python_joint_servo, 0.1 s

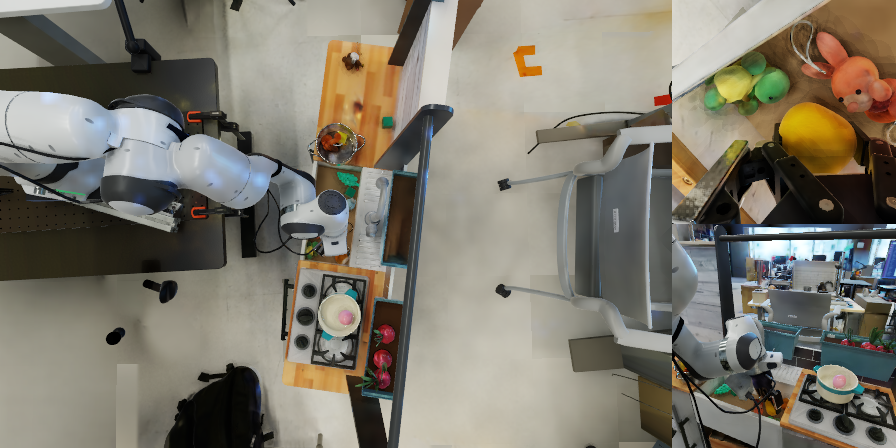R joints -3 85 -16 -67 -9 153 42, 647 -219 -68, -3 -33 -94, 61 74 -28, 55. Camera 660 -190 1092, 0 4 -100, 100 -2 0
arm.servo_j([-0.053, 1.484, -0.271, -1.170, -0.159, 2.667, 0.739])
arm.gripper.move(0.055)

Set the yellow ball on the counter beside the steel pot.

arm.servo_j([-0.036, 1.409, -0.273, -1.260, -0.164, 2.681, 0.740])
arm.gripper.move(0.015)
